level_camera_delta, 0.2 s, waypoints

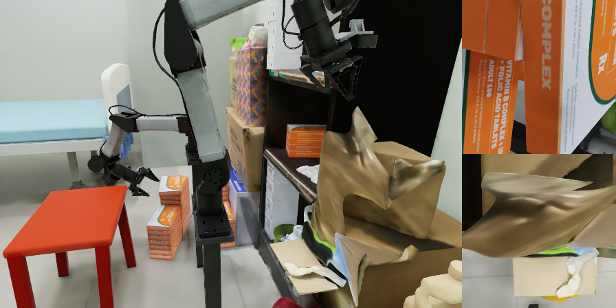R 222 79 629, 44 89 9, 17 1 -99, 98. L -378 614 1260, 78 60 17, 59 -80 9, 87. Camera 913, 0 33 94, 100 0 0

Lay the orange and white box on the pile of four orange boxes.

L511490492503499488501
